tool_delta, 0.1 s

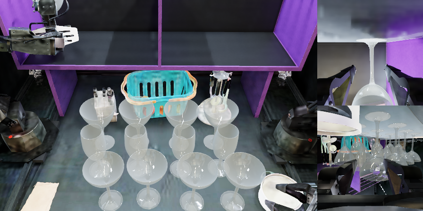R 300 625 365, -70 25 67, -69 1 -72, 52. L -358 440 886, -25 26 93, -97 -1 -25, 51. Camera 745, 0 66 75, 100 -1 0

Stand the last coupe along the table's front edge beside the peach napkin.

R500500500500500500501 L491502529498500500501
